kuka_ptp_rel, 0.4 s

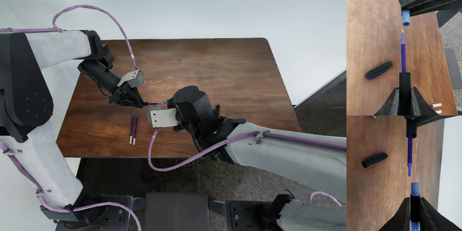R joints 46 90 38 19 10 -70, 313 30 116, 70 47 -54, 57 9 81, 10. L joints 1 121 88 -79 44 94, 322 137 99, -27 -70 -66, -94 3 34, 12. Camera 53 1 555, 44 4 -90, 4 -100 -3

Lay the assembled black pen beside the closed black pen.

R: PTP_REL {A1 0.14, A2 0.03, A3 -0.06, A4 0.00, A5 0.11, A6 0.10}
R: GRIP(0.0)
L: GRIP(0.0)
